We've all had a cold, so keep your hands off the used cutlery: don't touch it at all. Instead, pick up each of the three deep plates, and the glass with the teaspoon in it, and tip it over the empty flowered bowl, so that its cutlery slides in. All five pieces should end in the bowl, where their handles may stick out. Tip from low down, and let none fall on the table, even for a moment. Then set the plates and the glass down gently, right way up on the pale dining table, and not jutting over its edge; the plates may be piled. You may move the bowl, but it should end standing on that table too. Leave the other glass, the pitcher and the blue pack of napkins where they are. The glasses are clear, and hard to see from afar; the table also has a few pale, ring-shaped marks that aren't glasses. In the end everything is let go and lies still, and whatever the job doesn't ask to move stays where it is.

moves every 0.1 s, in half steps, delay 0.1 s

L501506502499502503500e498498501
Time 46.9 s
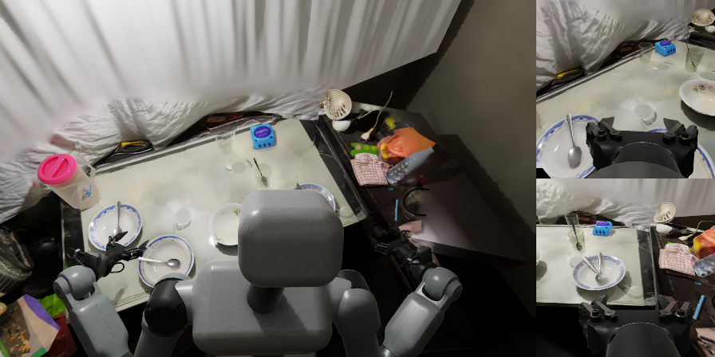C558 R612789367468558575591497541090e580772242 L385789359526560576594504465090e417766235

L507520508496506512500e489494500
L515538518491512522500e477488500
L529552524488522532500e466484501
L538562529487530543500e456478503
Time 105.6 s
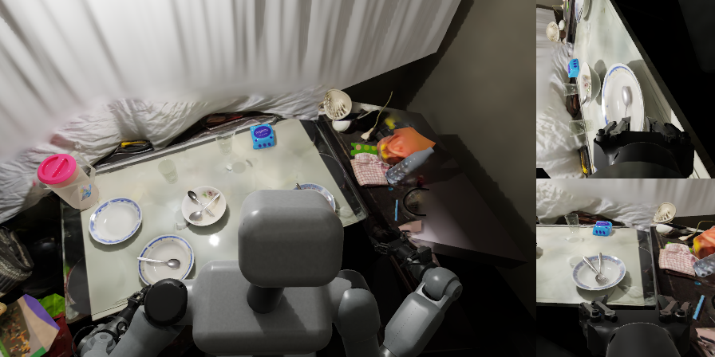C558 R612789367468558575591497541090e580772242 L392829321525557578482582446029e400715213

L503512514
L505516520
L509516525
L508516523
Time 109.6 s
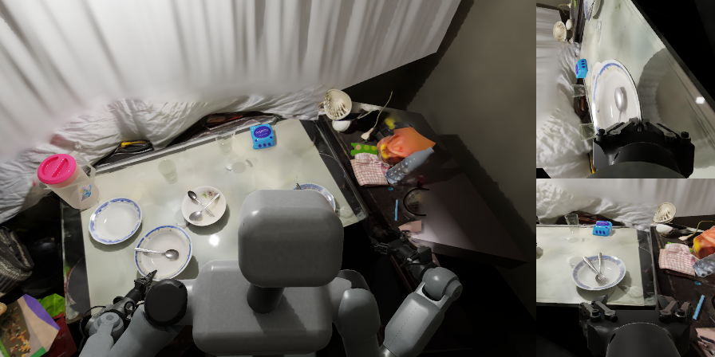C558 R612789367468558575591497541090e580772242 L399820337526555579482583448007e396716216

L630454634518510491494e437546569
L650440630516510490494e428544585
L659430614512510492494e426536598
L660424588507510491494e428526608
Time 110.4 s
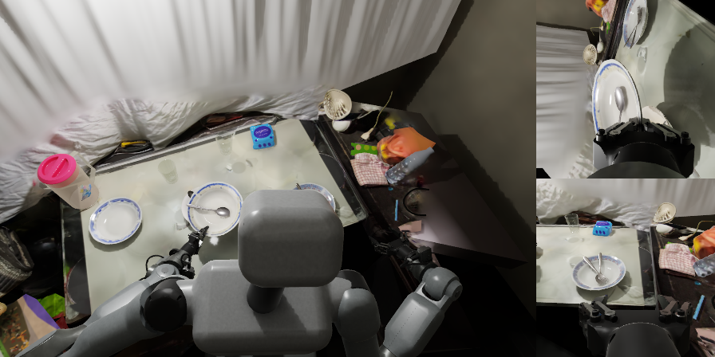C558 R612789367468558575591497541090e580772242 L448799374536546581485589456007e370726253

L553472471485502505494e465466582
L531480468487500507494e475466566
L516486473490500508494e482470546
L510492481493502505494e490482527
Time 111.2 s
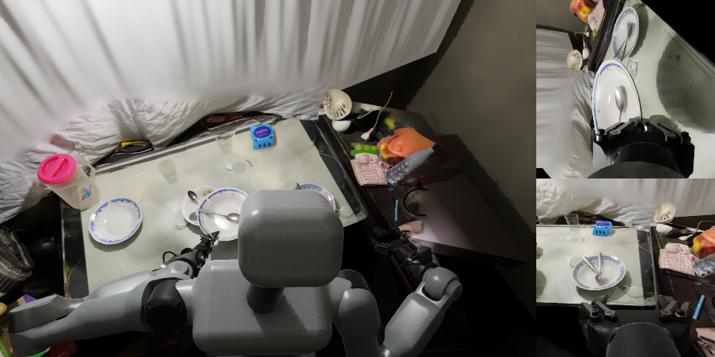C558 R612789367468558575591497541090e580772242 L458794366533558574480581445007e363718271

L499498503
hold
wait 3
L500498500496500495494
L500496500490500489494
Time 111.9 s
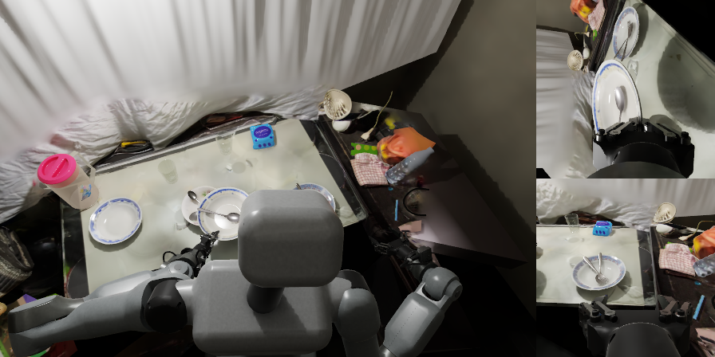C558 R612789367468558575591497541090e580772242 L458794366533559574481581445007e363717271

L501500502484500480494
L501506502481500475494e493452515
L493514505477500476494e506502458
L489518506474498475494
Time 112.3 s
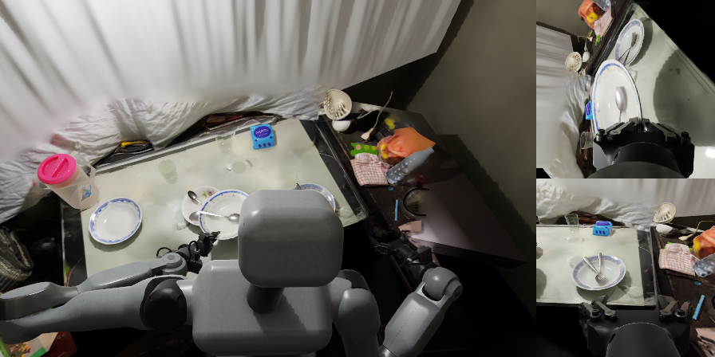C558 R612789367468558575591497541090e580772242 L459795366543562566493575434007e361708276

L483514517478498474494
L484516516478500474494
L479516518479498476494
L479516518476498474494
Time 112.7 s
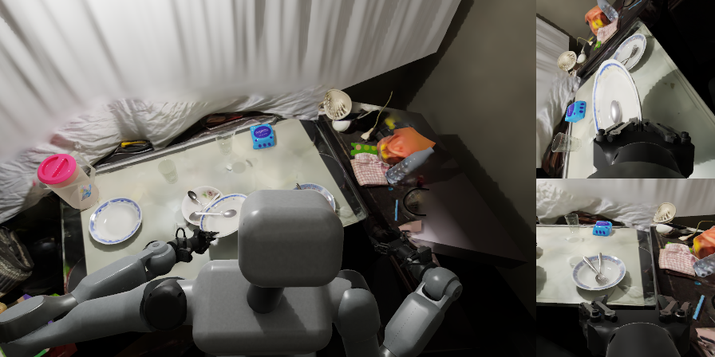C558 R612789367468558575591497541090e580772242 L458799367555563554507562422007e362712269

L478504521476498474494
L474496524477500476494
L476484523482500479494
L476480521485500482494
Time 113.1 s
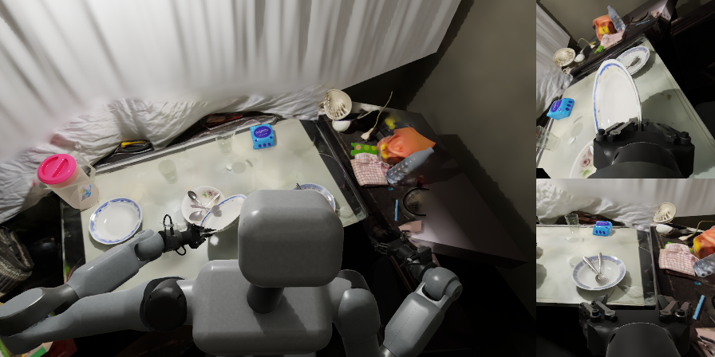C558 R612789367468558575591497541090e580772242 L455799370567561543517544412007e362711272

L481476517485498482494
L486484514492498490494
L488484515492500488494
L488480513486500484494
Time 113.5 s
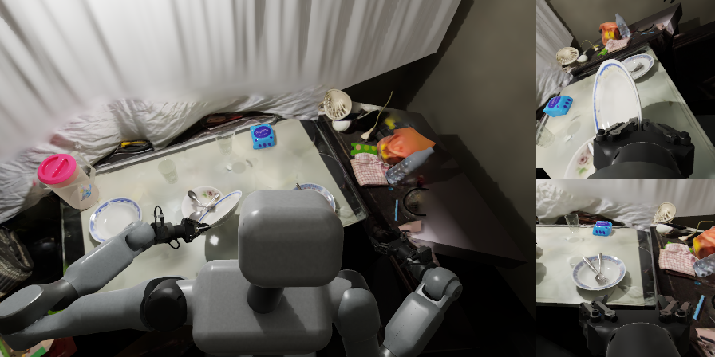C558 R612789367468558575591497541090e580772242 L452795372573557538521534409007e361710275

L479482518486500484494
L486488514490500489494
L486490514490500489494
L485486512486500484494
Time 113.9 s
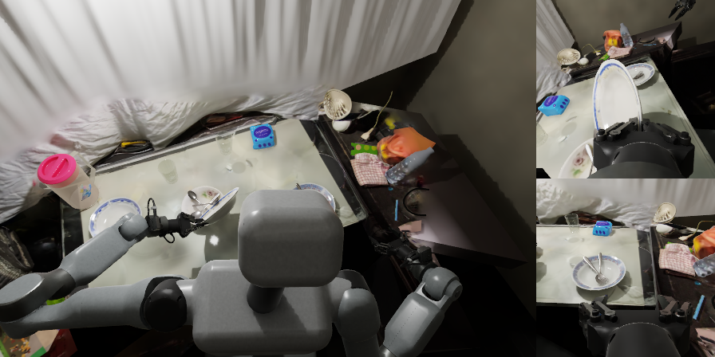C558 R612789367468558575591497541090e580772242 L449791375579552533524522406007e360705281

L481490513489500487494
L487498507494500496494
hold
hold
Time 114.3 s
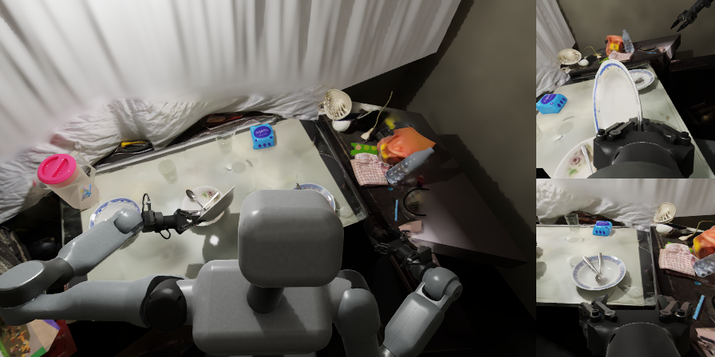C558 R612789367468558575591497541090e580772242 L447790377581550530525517405007e360701286

L502496499
L502496499
hold
hold
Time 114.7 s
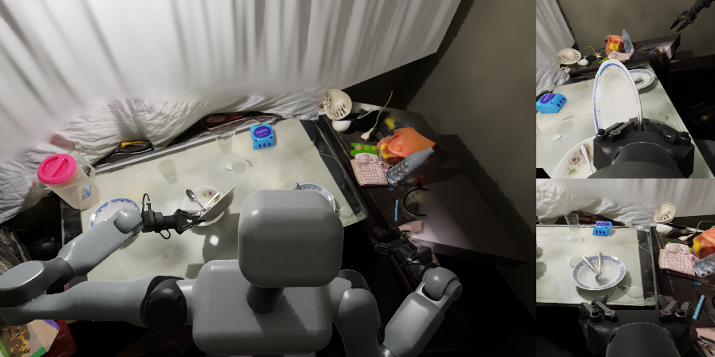C558 R612789367468558575591497541090e580772242 L447790377582549530525516405007e360702285

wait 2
L510502492503498503494
L518504485507498508494
L528502482509498507494
L522496490508498506494
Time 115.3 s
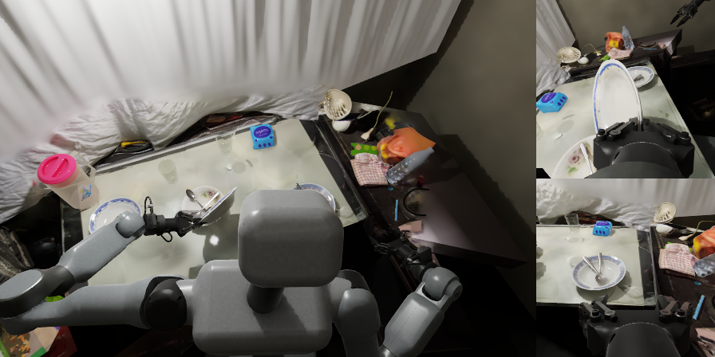C558 R612789367468558575591497541090e580772242 L448792375579552533526520405007e360705281

L521500488506498506494
L523504488510496509494
L528504482510496509494
L529504481507498508494
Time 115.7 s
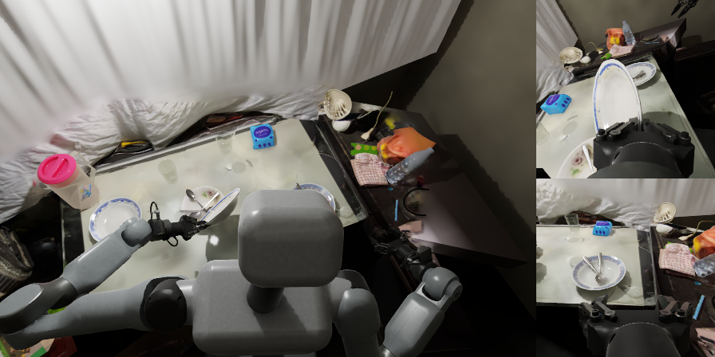C558 R612789367468558575591497541090e580772242 L452793372575554538527527408007e361711274

L524504485507498508494
L516508479508496510494
L510510473510496511494
L509508471510496511494
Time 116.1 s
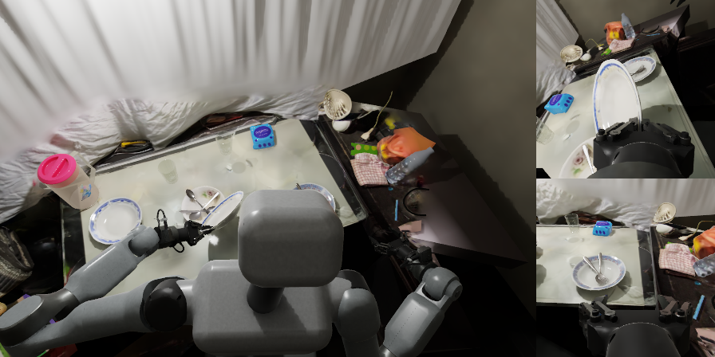C558 R612789367468558575591497541090e580772242 L455794369570557543527535410007e363714267

L507508472510494511494
L506504481506496506494
L498504484504498505494
L485506486505498509494
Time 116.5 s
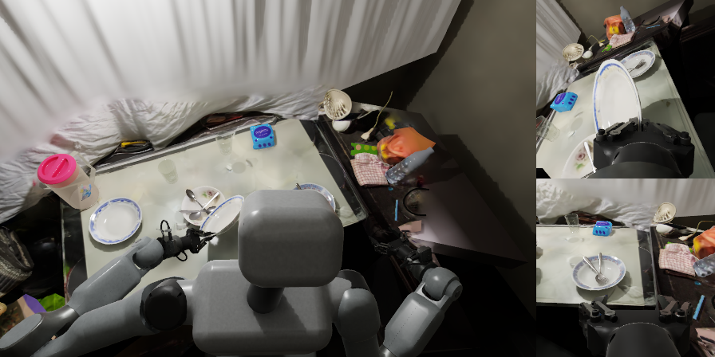C558 R612789367468558575591497541090e580772242 L456796364564559548527542413007e366717258

L481508481505496509494
L481508481507496508494
L485506482506498506494
L484504484504498505494
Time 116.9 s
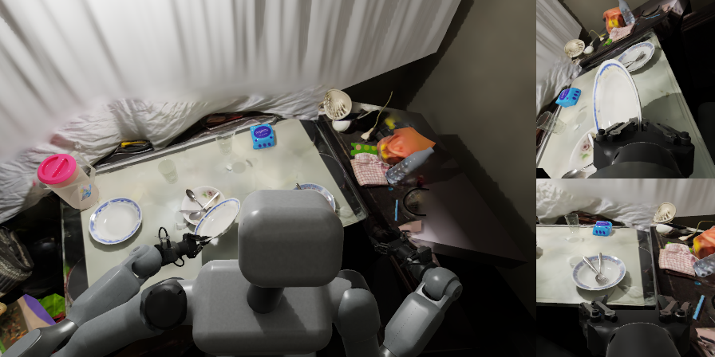C558 R612789367468558575591497541090e580772242 L452798361560561552526547416007e370718249

L481504488504498505494
L476506487505496507494
L476506485505496507494
L481502488504498505494
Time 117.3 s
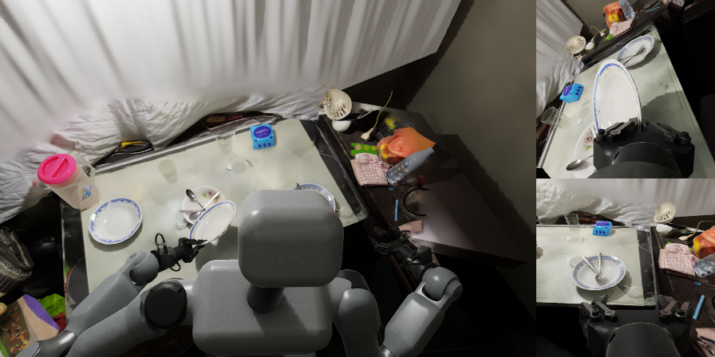C558 R612789367468558575591497541090e580772242 L447800358556562555526550417007e373717243

L481502490504498505494
L479504488505498507494
L476506487505498507494
L476506487506498506494
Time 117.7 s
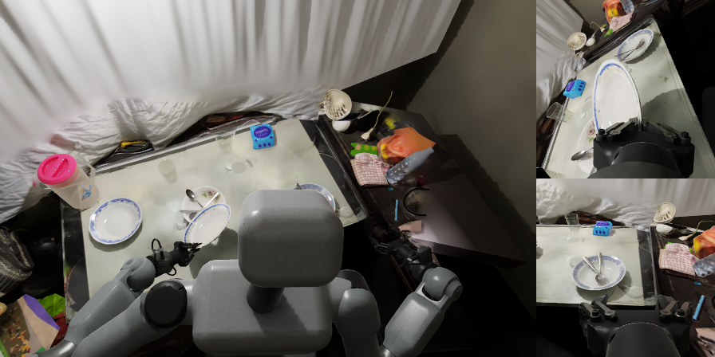C558 R612789367468558575591497541090e580772242 L442801356553563557525553419007e376716237

L479506488505498507494
L477508489502496506494
L477508489504496505494
L474508488505498507494
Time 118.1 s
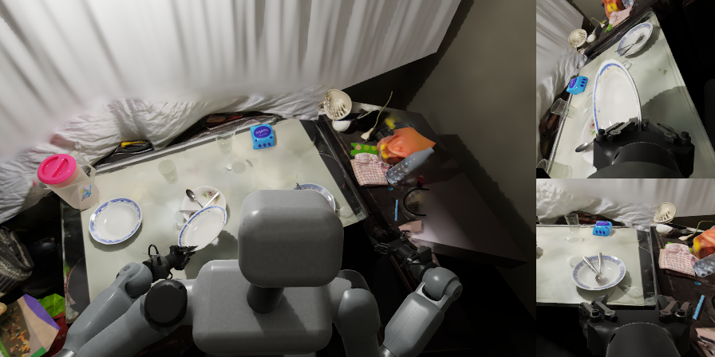C558 R612789367468558575591497541090e580772242 L438802353549563561524557422007e380714231

L472510487505498507494
L476508492505496507494
L477510489503496508494
L477510489504498505494
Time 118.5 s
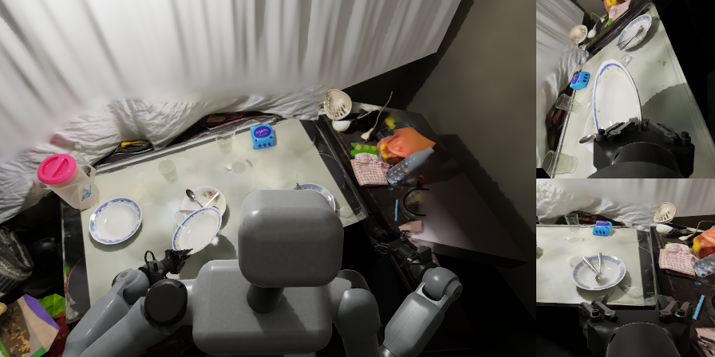C558 R612789367468558575591497541090e580772242 L433804351545563563522560423007e383713228

L475510490504498505494
L471512489505496507494
L477510489505496507494
L479512488502498506494
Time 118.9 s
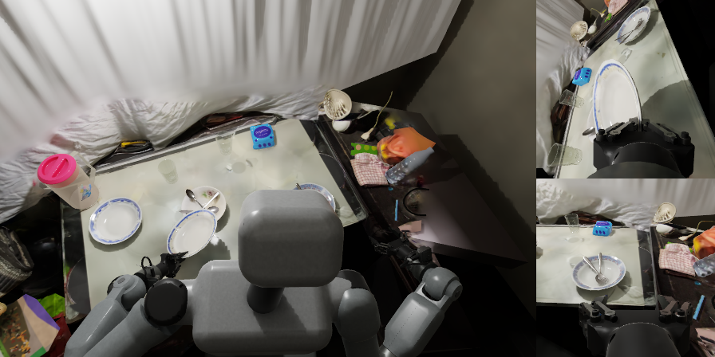C558 R612789367468558575591497541090e580772242 L428806349542563566521563426007e385712225

L479514488502498506494
L473514488505496507494e516500484
L474514488504496505494
L479512488502498506494
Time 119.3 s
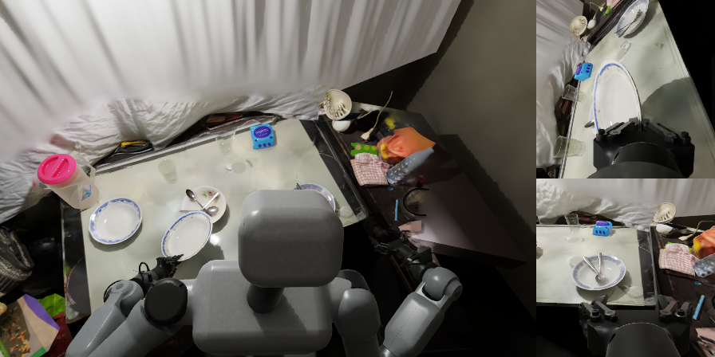C558 R612789367468558575591497541090e580772242 L423808347538563568520566428007e388711222

L480512490502498506494
L479512488502498506494
L476516487502498506494
L476516487504496505494
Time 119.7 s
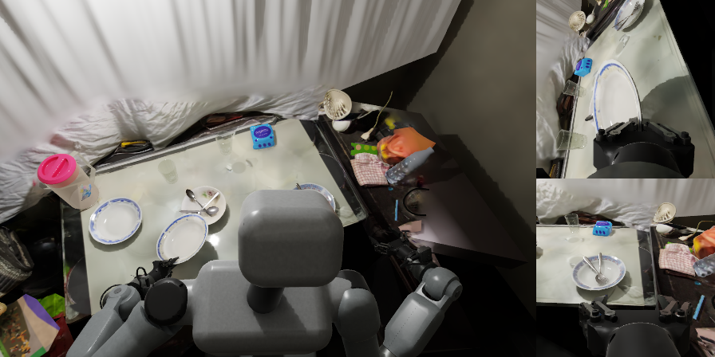C558 R612789367468558575591497541090e580772242 L419810345535563569518568429007e390711220

L480514490504496505494
L480514490502498506494
L478512491503498508494
L475514490505498507494
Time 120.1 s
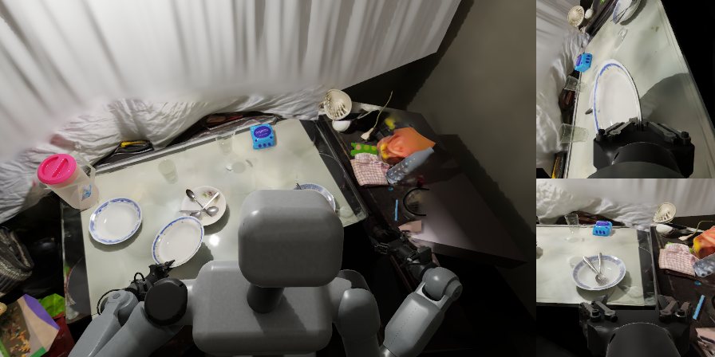C558 R612789367468558575591497541090e580772242 L415813343531563571516570431007e392711219

L475514490504498505494
L478514491502498506494
L478512493502496506494
L478512491504496505494
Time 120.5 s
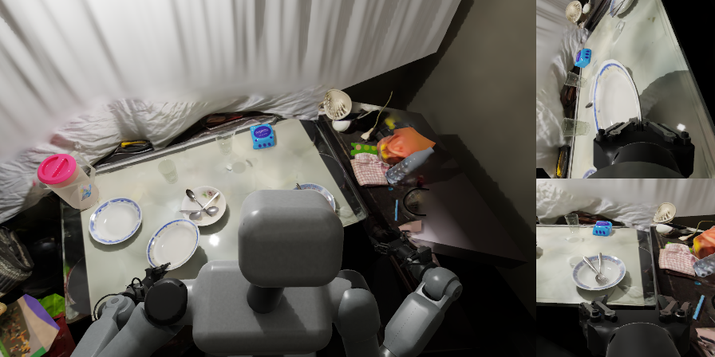C558 R612789367468558575591497541090e580772242 L410816341528563573514572432007e393711218

L473514490505498507494
L475516490503498508494
L478512493502498506494
L478512493504496505494
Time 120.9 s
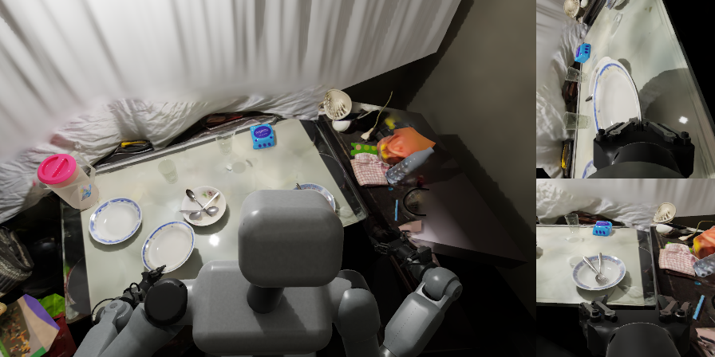C558 R612789367468558575591497541090e580772242 L405818339524562574512574434007e395712216

L478514491505496507494
L477518489503496508494
L476516492503498508494
L479514495504498505494
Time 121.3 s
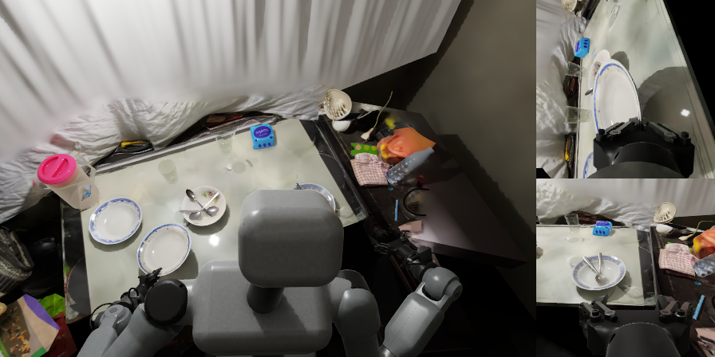C558 R612789367468558575591497541090e580772242 L401821337520562576510576436007e396713216

L479516495505496507494
L481520494503496509494
L480522492503496509494
L481520494505496509494
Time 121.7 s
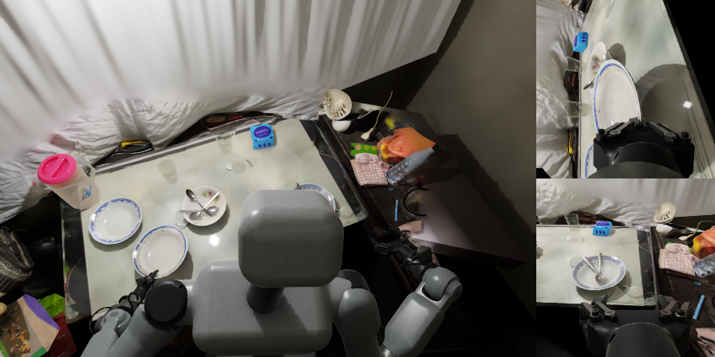C558 R612789367468558575591497541090e580772242 L397825336515561578507578438007e397716215

L482518496505496509494
L487522498504498511494
L491526499504498511494
L494528500506496511494
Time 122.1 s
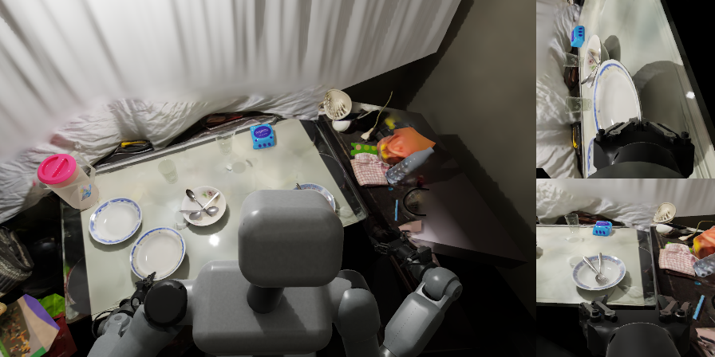C558 R612789367468558575591497541090e580772242 L393829335509559580503580440007e399720215

L494528500507496513494
L498528501503498509494
L500528500
L499522503503498503494
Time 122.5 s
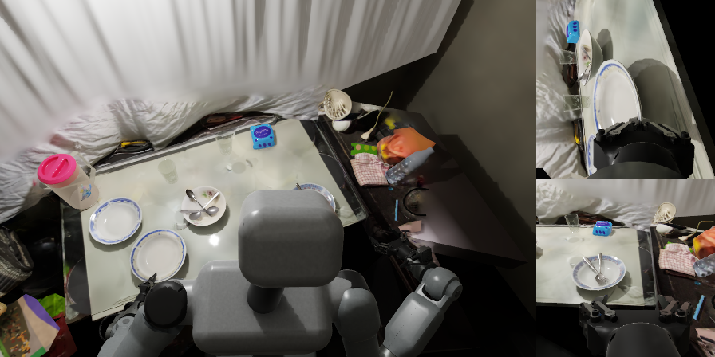C558 R612789367468558575591497541090e580772242 L393835335504558582499582442007e401725215

L498516501
L500512500
L498504501501500502518
L499500503501500502518
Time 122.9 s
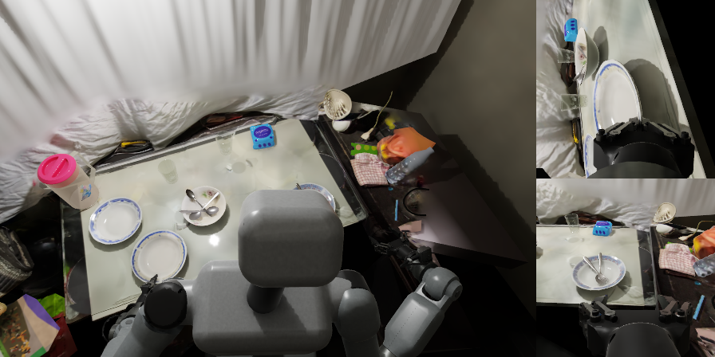C558 R612789367468558575591497541090e580772242 L392838335503557582498582443008e402728216

L500500500501502502514
hold
L498504494
L498504494
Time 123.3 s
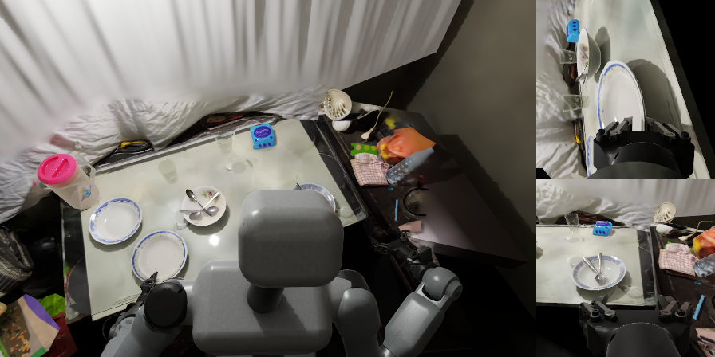C558 R612789367468558575591497541090e580772242 L392838336503556583498583444023e402728216

L499504496
L500496487
L501488478
L498482477
L499482479
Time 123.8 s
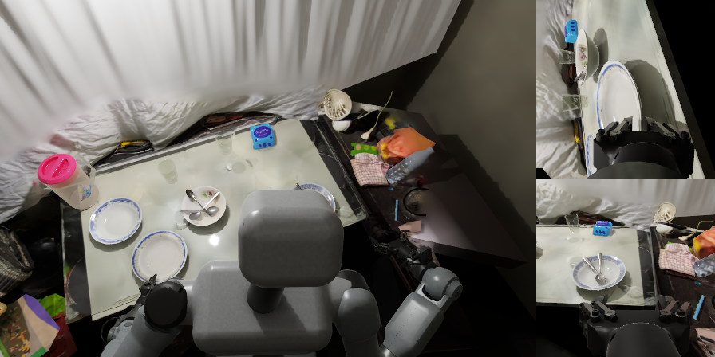C558 R612789367468558575591497541090e580772242 L392836332503557582497582443023e402725214

L500482477
L500480477
L500480477
L500486487
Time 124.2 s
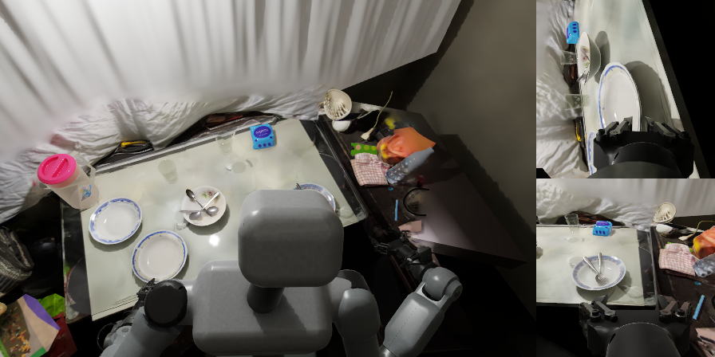C558 R612789367468558575591497541090e580772242 L392833328503557582497582443023e403721212

L500484489500500500540
L500478487500500500540
L500474483500500500540
L500474483500500500536
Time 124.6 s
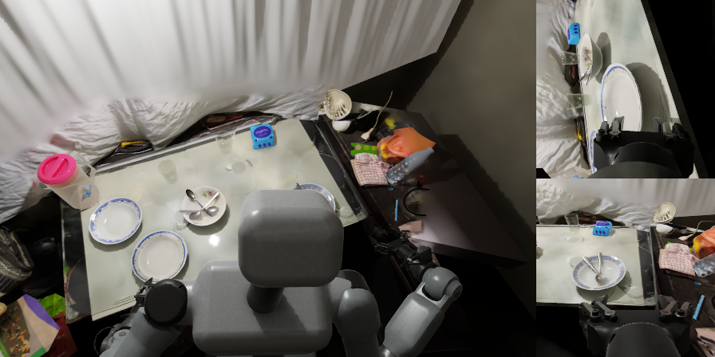C558 R612789367468558575591497541090e580772242 L392830325503557582497582443059e404716211

L501482491502500499524
L500480494502500499512
L499474492e497470497
L499470492
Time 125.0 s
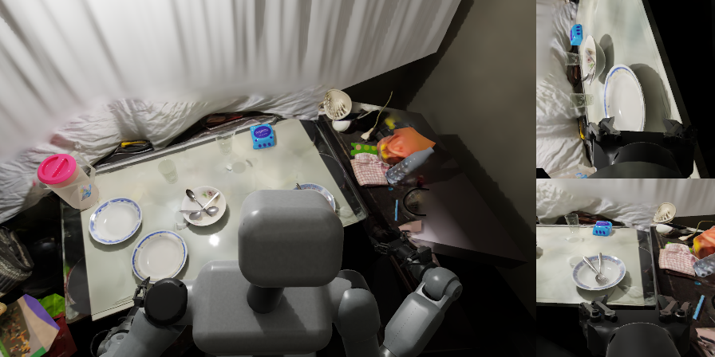C558 R612789367468558575591497541090e580772242 L392826322503557582497582443088e405711209

L502470493
L501480496
L500480500
L501472502
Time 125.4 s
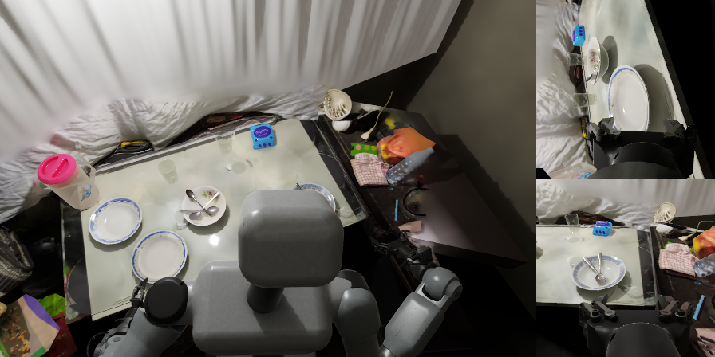C558 R612789367468558575591497541090e580772242 L392822320503557582497582443088e405706209

L501468502
L501468502
L501478502
L503490501
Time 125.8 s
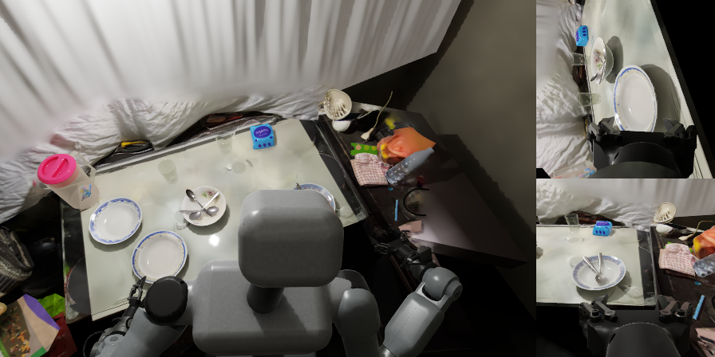C558 R612789367468558575591497541090e580772242 L392816321503557582497582443088e406702208

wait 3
Re502498499
R500496500501498502500e511494496
R501494502499496504500e523486492
R503492501499496504500e536476487
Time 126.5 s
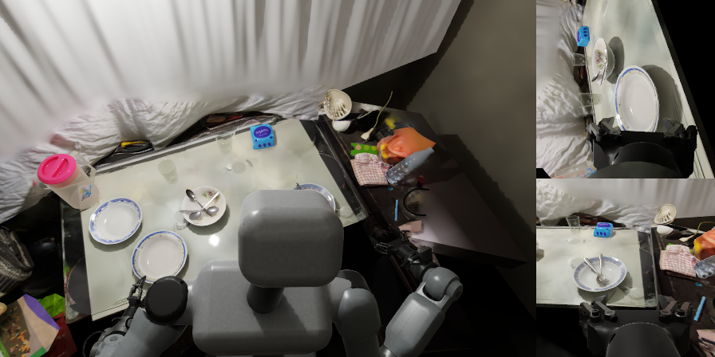C558 R611788367467557575591498542090e581771242 L392815321503557582497582443088e406701208

R503490501498494505500e545468482
R501488502496492508500e555458483
R502486506495492510500e564450484
R502486506493492511500e571442484
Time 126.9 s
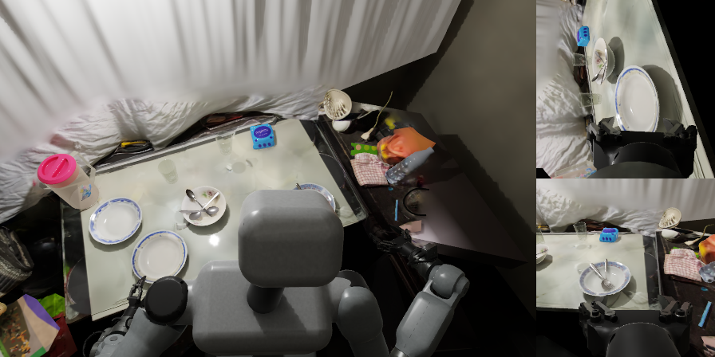C558 R611784368460555574589504545090e590764239 L392815321503557582497582443088e406701208

R500486506492492513500e576432488
R499486509490492514500e580424493
R500490511489492517500e583418500
R496490514485494518500e584412511
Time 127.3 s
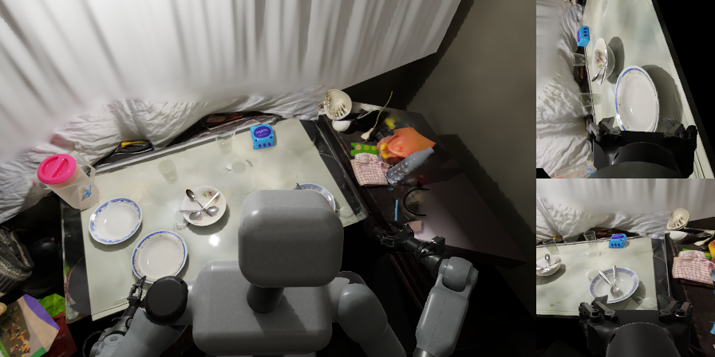C558 R610780370450552570586516549090e605751238 L392815321503557582497582443088e406701208

R496494518481496519500e584408521
R492498524480496522500e582404533
R490506527478496523500e579404544
R490514531476498521500e573406557
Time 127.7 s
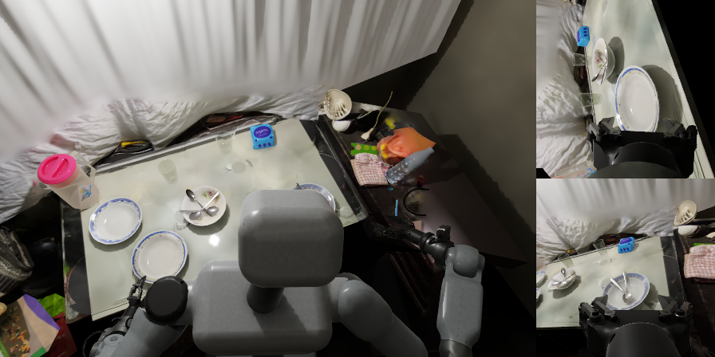C558 R609776375440549564580535548090e620734242 L392815321503557582497582443088e406701208

R487520536474502522500e568410567
R484530538469504521500e561416578
R481540536467504520500e552424588
R478548540467504520500e545432597
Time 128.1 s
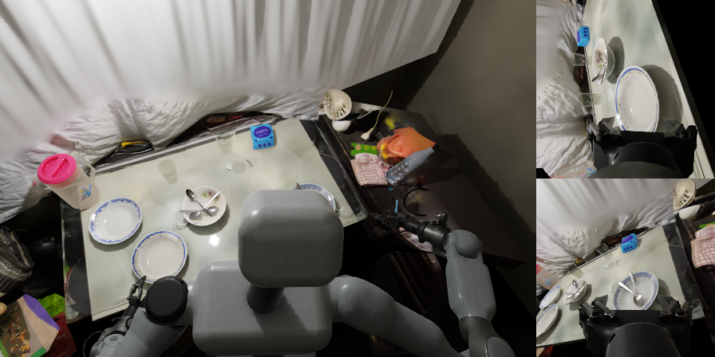C558 R606779384434548557573556538090e633717255 L392815321503557582497582443088e406701208

R475558538467506520500e538442603
R473568537466508518500e528454605
R469576532465508515500e520464605
R467580526467508514500e513476604
